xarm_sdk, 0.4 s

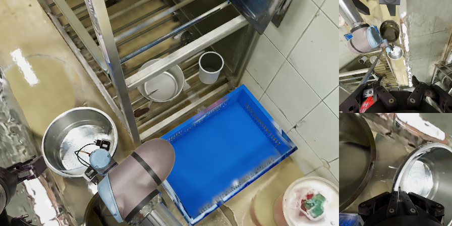R 565 212 135, 19 11 -98, 83 52 22, 4. L 381 284 984, 49 2 -87, -3 100 0, 87. Camera 142 26 1682, 34 -11 -93, -30 -95 0
right.set_servo_cartesian([565.2, 212.4, 134.7, 167.2, 0.3, 121.9])
right.set_gripper_position(42)
left.set_servo_cartesian([381.1, 284.0, 983.6, 179.9, 29.6, -178.3])
left.set_gripper_position(847)

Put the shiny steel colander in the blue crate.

right.set_servo_cartesian([566.6, 212.8, 139.2, 167.0, 0.3, 122.0])
right.set_gripper_position(0)
